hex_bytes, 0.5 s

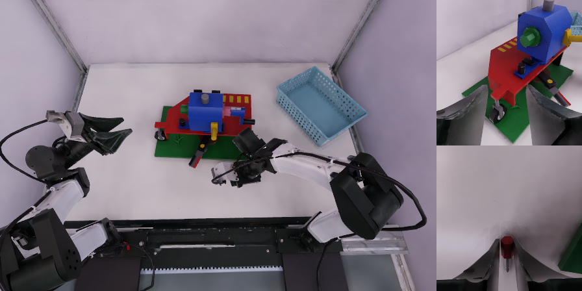R 92 811 291, -40 91 -4, -27 -7 96, 14. L -266 589 373, 76 -14 64, 65 0 -76, 41. Camera 837, 1 88 47, 100 -1 0

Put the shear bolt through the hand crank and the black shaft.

8067F980C8058057FAAD3800800800800800800857
